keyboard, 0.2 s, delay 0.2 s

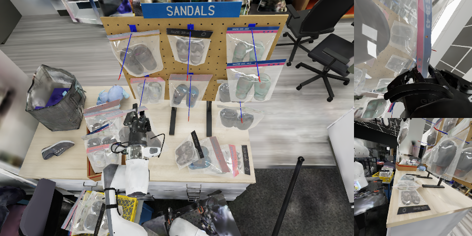R -207 725 466, -3 -17 99, -49 -86 -16, 39. Camera 1447, -6 87 49, 100 6 0

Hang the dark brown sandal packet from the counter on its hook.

> d4 r5 w10 k1 q1 j4 x39
